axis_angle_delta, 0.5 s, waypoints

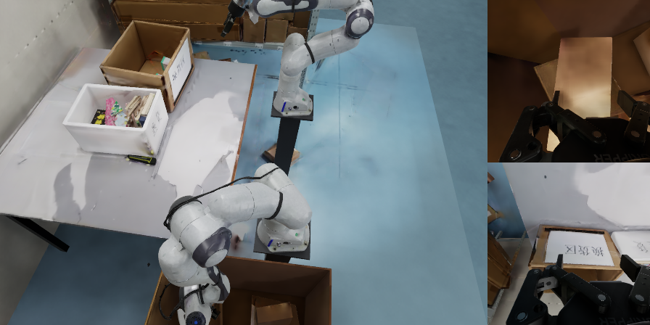R 349 -440 401, 49 1 -87, -2 100 0, 88. L 264 677 -210, 9 -32 -94, -92 34 -20, 88. Camera 59 884 1256, 8 -55 -83, -99 -14 0

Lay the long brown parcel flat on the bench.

left position: 1.5 -1.1 -0.2; rotation: 0.20 0.97 -0.15 1.5; gripper: 8.8
